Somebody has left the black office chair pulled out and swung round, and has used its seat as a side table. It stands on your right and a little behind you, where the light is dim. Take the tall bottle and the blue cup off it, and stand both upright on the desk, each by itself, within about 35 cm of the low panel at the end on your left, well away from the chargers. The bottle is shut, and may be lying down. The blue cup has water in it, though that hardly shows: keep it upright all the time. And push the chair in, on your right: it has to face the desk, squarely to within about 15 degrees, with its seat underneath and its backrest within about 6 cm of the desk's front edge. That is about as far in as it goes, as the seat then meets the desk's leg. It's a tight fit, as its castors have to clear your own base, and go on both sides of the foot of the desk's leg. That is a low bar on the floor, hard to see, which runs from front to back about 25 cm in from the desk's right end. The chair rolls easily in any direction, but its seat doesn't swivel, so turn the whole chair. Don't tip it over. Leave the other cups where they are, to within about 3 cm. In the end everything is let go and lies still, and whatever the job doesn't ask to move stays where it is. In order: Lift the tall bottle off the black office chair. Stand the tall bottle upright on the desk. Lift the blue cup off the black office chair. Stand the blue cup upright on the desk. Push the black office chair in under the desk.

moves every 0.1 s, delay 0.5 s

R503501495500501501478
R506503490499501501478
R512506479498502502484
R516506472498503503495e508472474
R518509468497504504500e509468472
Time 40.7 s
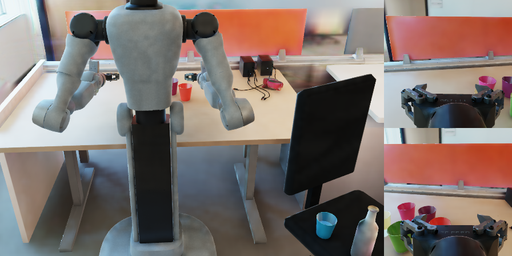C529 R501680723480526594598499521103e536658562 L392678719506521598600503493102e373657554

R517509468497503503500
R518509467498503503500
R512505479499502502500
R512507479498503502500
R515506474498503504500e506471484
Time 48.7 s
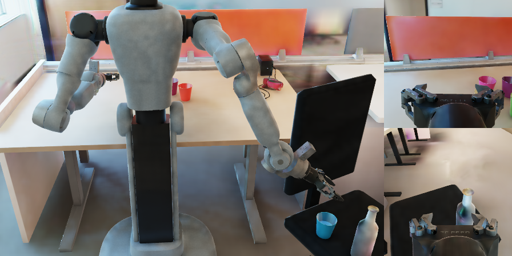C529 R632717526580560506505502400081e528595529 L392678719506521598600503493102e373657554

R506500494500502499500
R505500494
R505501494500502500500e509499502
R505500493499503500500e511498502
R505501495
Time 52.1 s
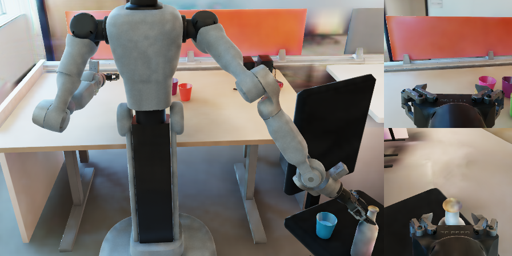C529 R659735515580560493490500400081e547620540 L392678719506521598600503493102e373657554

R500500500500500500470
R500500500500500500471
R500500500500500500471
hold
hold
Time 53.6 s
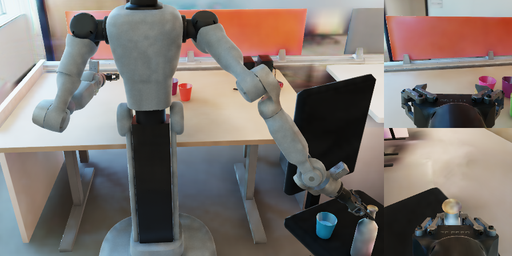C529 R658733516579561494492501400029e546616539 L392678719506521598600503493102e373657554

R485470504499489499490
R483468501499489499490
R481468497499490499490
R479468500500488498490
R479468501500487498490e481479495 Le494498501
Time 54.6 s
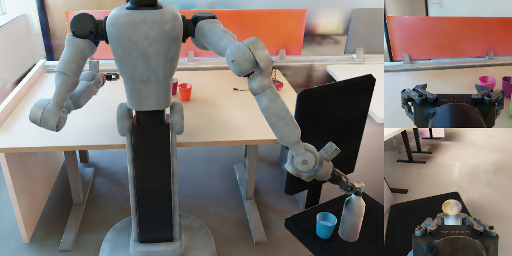C529 R640708518576561521525501403029e536592531 L392678719506521598600503494102e370656555

R479474510499486498490
R483480509499489499490
R483485513499489499490
R480487521500485499490e488496498
R483490517500488499490e488499498
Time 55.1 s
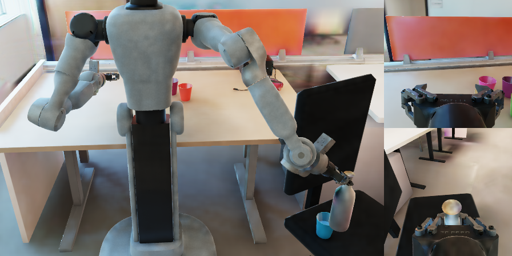C529 R630697521571561535543501410029e530585530 L392678719506521598600503494102e369656555

R487489516500490498490
R483490523500486498490
R484492521501488499490
R485492519500489499490e488501498
R481491523500486499490e486501498
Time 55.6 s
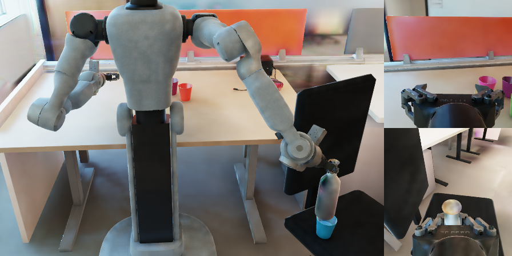C529 R618692529561561550563501422029e526581530 L392678719506521598600503493102e369656555

R487490520501489498490
R486492521500488499490
R481492525500485499490
R484493521500488499490e486505498
R485493521500488499490e482508497
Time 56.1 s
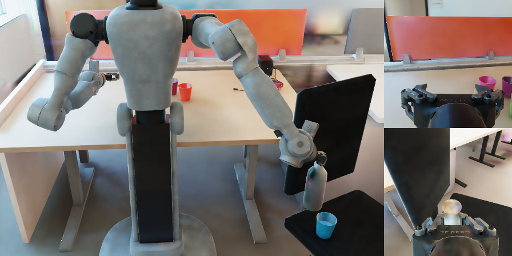C529 R607689539547561563580501439029e523580529 L392678719506521598600503494102e369656555

R483489525501487498490
R487491522501489498490
R485492522501488499490e491504499
R480493524500485499490e489506498
R486492522501488499490
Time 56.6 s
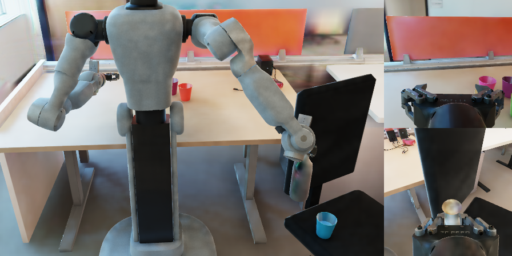C529 R597687549532562572591501459029e519580529 L392678719506521598600503493102e369656555

R486492523501488499490
R480492525500485499490e493502500
R484493522501488499490e490506499
R486492524502489498490
R480493526500486499490
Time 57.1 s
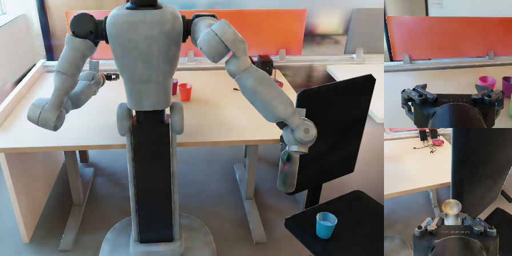C529 R587685561515561578598501481029e515582528 L392678719506521598600503494102e369656555

R483493522500487500490
R484492522501487499490e496504499
R480493525500485499490e493506499
R484493524501489499490
R485492526501489499490
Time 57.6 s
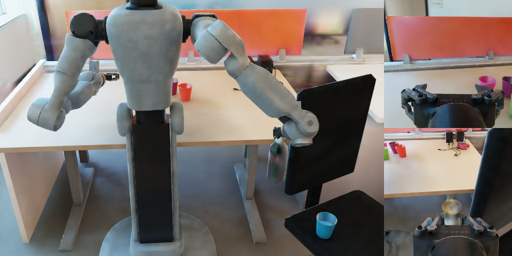C529 R576683571496561579600501504029e513582528 L392678719506521598600503493102e369656555

R481492527500488500490
R483491527501488500490
R484491528501490499490e498501500 L503500499500501500500
R483491529500490499490e496502500 L507499498500502500500
R483489532501490499490 L509499498500503500500
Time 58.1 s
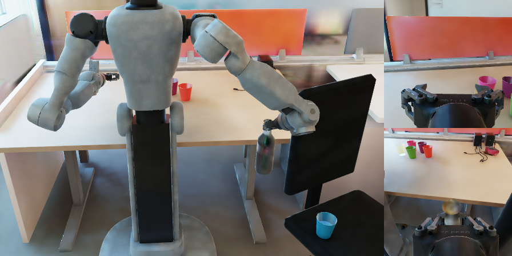C529 R566680581479561576597501526029e513581528 L392678719506521598600503493102e369656555

R484489533501491500490 L514497496500505500500
R484489533501492500490 L517497495500506500500
R484489533501492500490 L519496495500507500500
R489492523501494499490e499504499 L513497496500505500500
R489492523500494499490e499506499 L517497495500506500500
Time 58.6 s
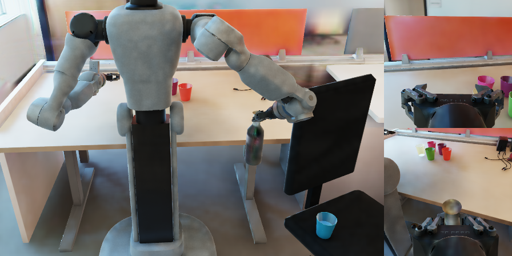C529 R557677595465561571590501543029e513580528 L394678719508521597600503491102e368655555

R487491528500494500490 L526496493500509500500
R484488535501492500490 L530494492500510500500
R489492524501494499490 L520496494500507500500
R489492523501494499490e505505500 L521496494500507500500
R486491527500494500490e509506500 L527496492500509500500
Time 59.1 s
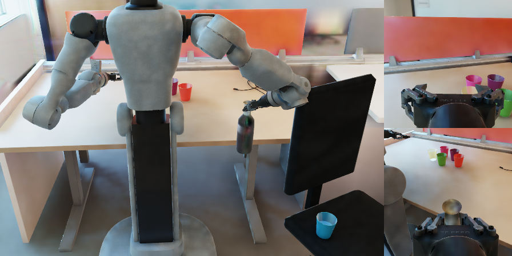C529 R550673607457561567585501553029e516579529 L403677716518521596598503481102e364653555

R483488535502492500490 L532494491500511500500
R488492524501494500490 L521495495500508500500
R488492523501494499490 L521495495500508500500
R486491528500493499490e514514500 L528495492500510500500
R483489534501492500490e520521501 L532494491500511500500
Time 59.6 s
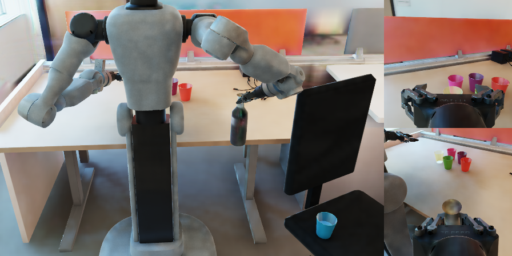C529 R543669621451561562579501561029e519580529 L416675712533522592594502466102e360652557

R488491524502494500490 L521495495500507500500
R489492523501494500490 L521495495500507500500
R487491529501493500490 L528495492500510500500
R482488535502492500490e529526507 L532494491501511500500
R487491523501494500490e516527504 L521496495500507500500
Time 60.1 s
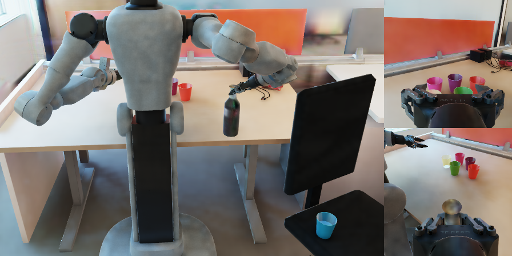C529 R536666634444561556572501570029e528584530 L430673709549522585586502450102e355652562

R488491523502494499490 L521497495500507500500
R487491528501493499490 L527495492500510500500
R483489534501491500490 L531495491500511500500
R487491523501494500490e528519514 L520497495500507500500
R488491522501494500490e526520516 L521498495500507501500
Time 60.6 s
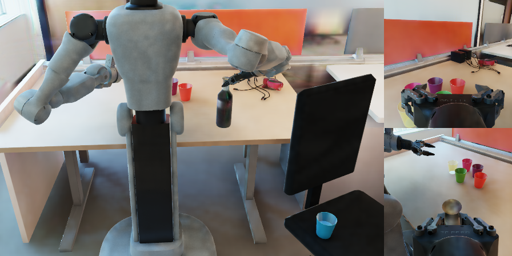C529 R530662647438560551564501577029e540592533 L443671705560522577578502438102e352655569

R486490528501493500490 L527497492500510501500
R484488534502492500490 L531494491500511500500
R489492522501494500490 L519498495500507500500
R489492522501494500490 L520497495500507500500
R488491529501494500490 L527497493500510500500
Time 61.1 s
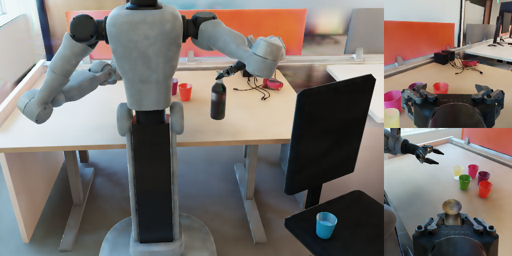C529 R524660659434561544556502583029e556599541 L455669702571523566568502426102e350659577

R484489533502492500490 L532494492500511500500
R489493521501494500490 L520498496500507500500
R490493522500494500490 L521496495500507500500e501504525
R488491527500494501490 L526497493500509500500e502506531
R487490529501494500490 L526496493500509500500
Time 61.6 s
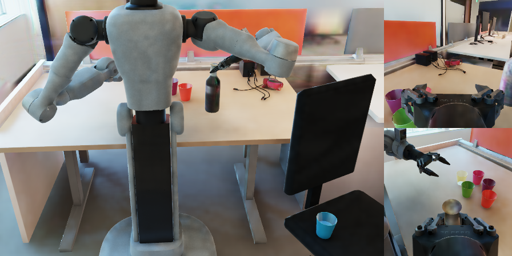C529 R517655673430561537547501588029e573603556 L469667697582522553554502416102e351663588

R491494519501496500490 L518499496500506500500
R493494516501496500490 L515497497500505500500
R493494515500496501490 L514498497500505500500
R494494515501497501490 L513497498500505500500e501500519
R496496512501498500490 L510499498500504500500e498499517
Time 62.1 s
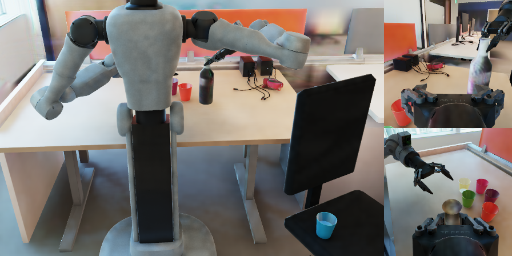C529 R511652684426561529538501593029e586604574 L481666694589523541541502409102e352666601

R496495509501498500490 L508500499
R496495507 L506501499500502500500
R497496507500499500490 L506499499
R497496507500498500490 L506498500500502500500
R497496508 L507498498e497497515
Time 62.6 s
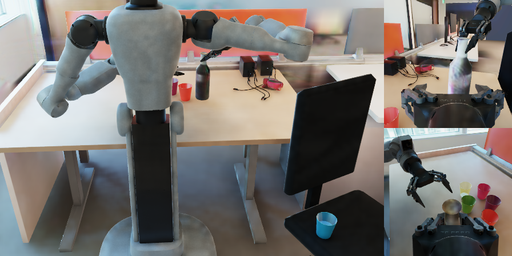C529 R508651692425561525532500595029e592602588 L489664692592522531532501405102e354669610

R497496507 L506499500500502500500e495496515
R498496504 L503500500
R499497502 L500500501
R500497501
R499497501
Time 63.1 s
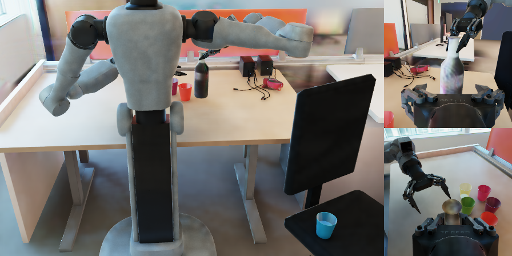C529 R506650695424561523529501596029e594601593 L492664691593522529529501404102e355668613

R499497501
R499497501
hold
hold
hold
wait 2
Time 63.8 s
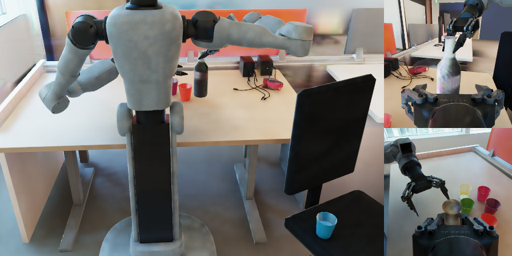C529 R506649696424561523529501596029e594601595 L493664691594522527528501404102e354668617

hold
L507502502
L513504504
L524507506
L529510508
L523508505e514505516
L518508505e510502515
L518506505
L517505504
L514504503
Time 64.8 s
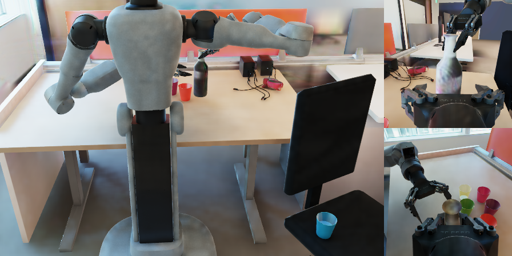C529 R505649696424561523529500596029e594601595 L501666693594522527527501404102e359670620

L511503503
L507502502e502498509
L506502502e499497510
L506502502
L507502501
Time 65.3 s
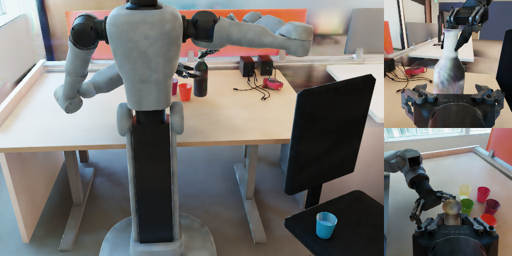C529 R505649696424561523529500596029e594601595 L509669696594522527528501404102e365672626

L508501502
L507501501
L504501501500499500460
L502500500500500500460e498498505
L501500500500500500460e497497506
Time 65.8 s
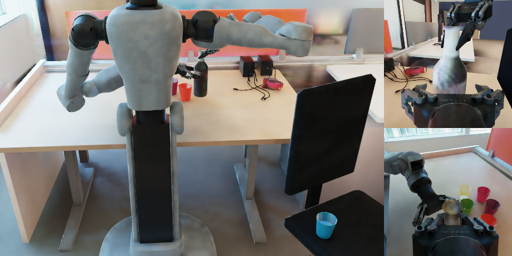C529 R505649696424561523529500596029e594601595 L512670697594523527528501404102e367672629

L501500499500500500460
L501500498500500500460
L501500498500500500460
L500500498500500500460
hold
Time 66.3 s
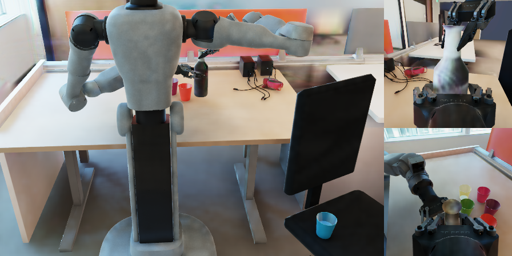C529 R505649696424561523529500596029e594601595 L514671698593523528528501404069e368672631

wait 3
R501500500500499500540
R501501500500499500540
R501501500500500500540
R500502498499500500528 L500496505
R500502499499500500514 L500496504
R500502499500500500507 L500497503
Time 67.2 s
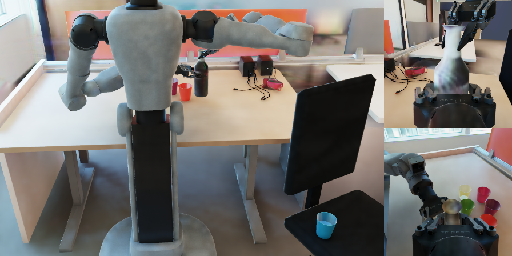C529 R505648696424560522528500596033e594601595 L514671697593523528528501404069e368672631

L501497502
L501498501
hold
hold
R504497498
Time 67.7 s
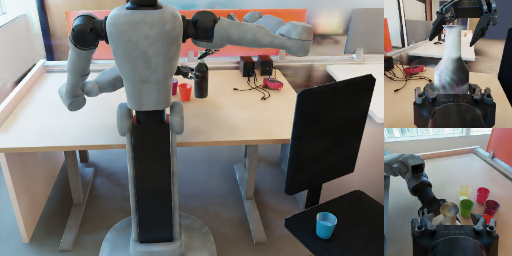C529 R505648696424560523528500596079e594601595 L514672696593523527528500404069e368672631

R508494497
R515490495 L496500501
R521489493500502501500 L493500502
R523495488500506503522 L484500505e483491505
R523503482500508504522 L479499506e478489504
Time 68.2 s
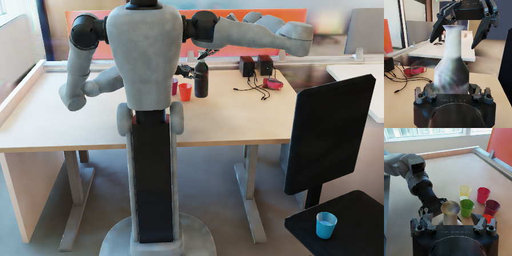C529 R506649695423560522528500596079e594601594 L514671697593523528528501404069e367672631

R517514477500510505516 L473499508500498501490
R511522476500511505505 L471498507500497500490
R506521478499509505500 L474498505500497500490
R504522479499509505500 L475500505500495500490
R504526479499510505500 L473498505500494500490
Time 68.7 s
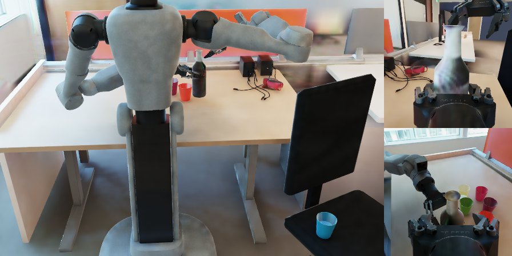C529 R515646690423558527534501594097e589604583 L509671699593523528529500404069e363670630

R503528476499511506500 L470499505500494500490e476488485
R501519484499508504500e476506475 L479498504500495500490e481489492
R501520484499508505500e476506478 L478500503500494501490
R502523482500509505500 L473499503500493500490
R504529477499511506500 L468500505500491500490
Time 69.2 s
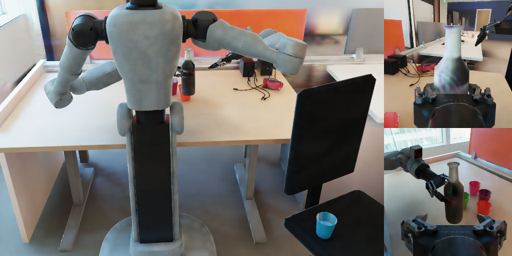C529 R520657679424551540550505587101e577606562 L495671702591523535536500407069e353666625

R503520484499508504500 L478499503500494500490
R503521484499508505500 L478498502500494500490
R504524482500510505500 L472498505500492500490
R505531477499512506500 L467500506500491501490
R503521484499508504500 L478499502500494500490
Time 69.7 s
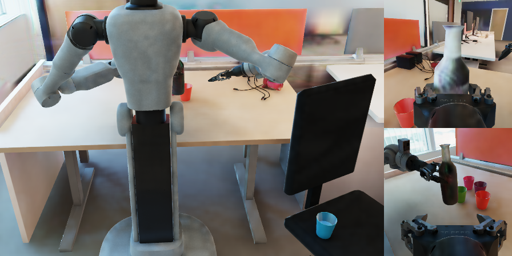C529 R521669670427545552562510578101e564607548 L481670706585523547549500413069e344660617

R504521484499508504500 L479498502500494500490
R505524482500510505500 L473499504500492500490
R505531477498512506500 L467499506501491501490
R504522485499508504500 L478499503500494501490
R505520484499508504500 L478499503500494500490
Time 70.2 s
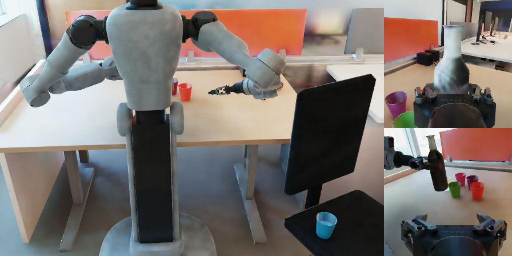C529 R522681661433540562572517567101e552608540 L468670708578523558559500420069e337655607

R507523480499510505500 L471499504500492500490
R508528474498512506500 L465501506500490501490
R505518485499507503500 L480499503500494501490
R508514484497507503500e498492498 L480499502500495500490
R512515479497510503500e499488497 L471498505500492500490
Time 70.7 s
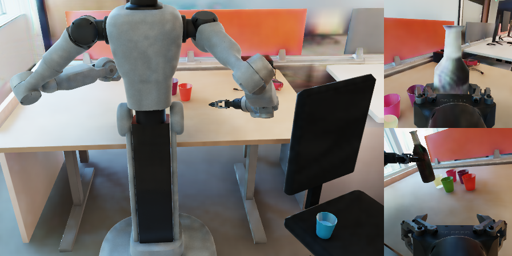C529 R524691653440535572580522555101e542610535 L455669711570522568570500428069e332649600

R513521471495511503500 L465500507500490501490e494486482
R516517470494512503500 L467498506500490501490e496488482
R520513470493512503500 L465499506500490501490
R521511470493511502500e501480498 L466498506501491501490
R522510471493511501500e504478499 L466499506500491501490
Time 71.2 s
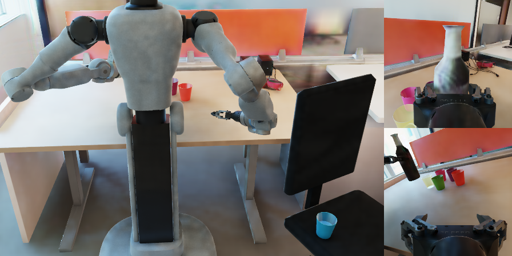C529 R529700643451534580586530540101e535609533 L440669714558523578580500440069e328642593

R520510469492510502500 L466499506500490500490
R520508470493511502500 L467498506501490501490e500493486
R522508470493511501500 L467499506500491501490
R523508469492511501500e500482500 L466498507500490500490
R524508470492511501500e504481501 L466498507501490501490
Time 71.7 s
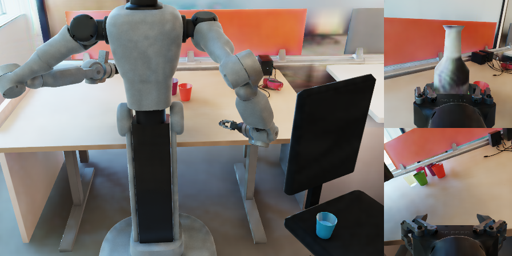C529 R539707630466542584591537518101e532602530 L421669717543524587590500456069e326635585

R520508469492510502500 L467499507500491501490
R521508469492511502500 L466499507500490500490
R522508469493511502500 L464499507500490501490e507504487
R523507470493511501500 L465501507500491501490
R523507470492511501500e504487502 L465502509500491501490
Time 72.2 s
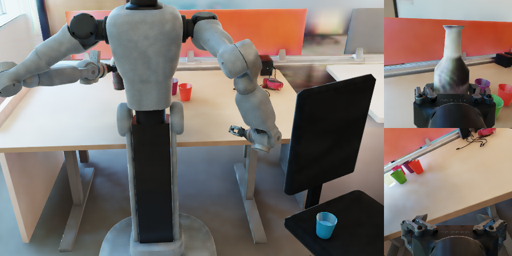C529 R550710616482552584592540495101e530594530 L403669721525523594596501474069e327632578

R522507470492511501500e506486502 L465503509500491501490
R520508469492510502500 L466504510500491501490
R521508469493511502500 L466506511500492501490
R522507470493511501500 L467506512500493501490
R523507470493511501500 L466507513500494501490
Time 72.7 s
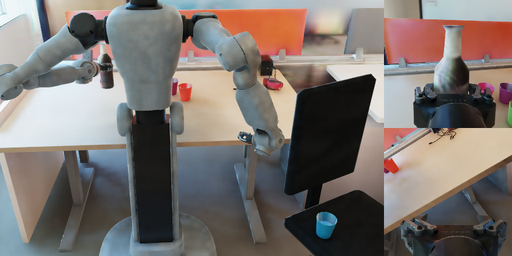C529 R562714602497562579587540472101e529588530 L385668724509523597600500491069e329633574

R523506470493511502500 L467509514500494501490
R523506470493511501500 L467510515500494501490
R523506469492511501500 L468511515500495501490
R522507470492511501500e505495502 L468512515500495501490
R523506471493510501500 L469513515500496501490e505512506
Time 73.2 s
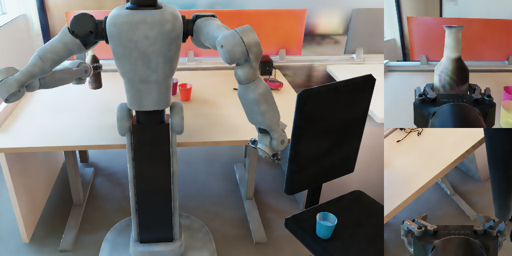C529 R573718588509572569578538451101e529584530 L368671729495524597600500505069e331635574

R521508471493510501500 L468513515500496501490e505512507
R522509470493511501500 L466513515500495501490
R522508473494511501500 L467512515500495501490
R524511476494510499500 L469513515500495500490
R524514477494510497500 L467513515500495501490
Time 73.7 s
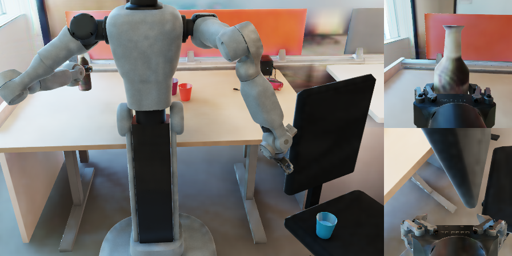C529 R584722573520580556566532432101e530582530 L353677736487524596599500514069e332639577

R522515479495510496500 L468512515500495501490
R522518480496510495500 L468512514500495501490
R522521481496510494500 L470513514500496501490
R522521482497510494500 L470513514500496501490
R521523484497510493500 L474514512500496501490
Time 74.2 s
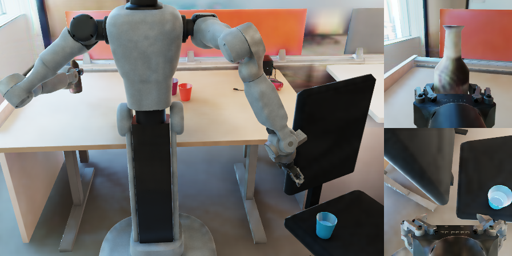C529 R596727559530586541551522417101e531585530 L336683743478524595597500523069e334645582

R520524483496509492500 L478515509500497501490
R516522487497508493500e508524503 L482515507499498501490
R510514491499505496500e512512504 L487509505
R507512493498503498500 L492507504
R509511492498504497500 L494508504500499500490
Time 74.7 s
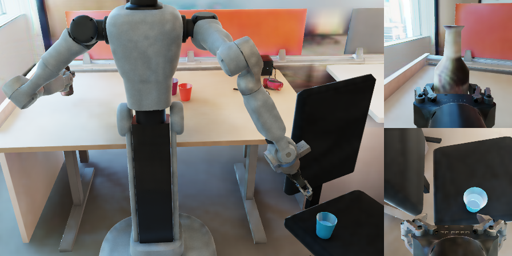C529 R608737549546584528537510408101e530595530 L322690749470523593595501530069e335649588

R509511495499504497500 L494509503e506507504
R508510495499503497500e509510504 L495506502
R506507495499502497500e511506504 L495504502
R504507497499502499500 L495503502
R504506497499502499500 L498504502
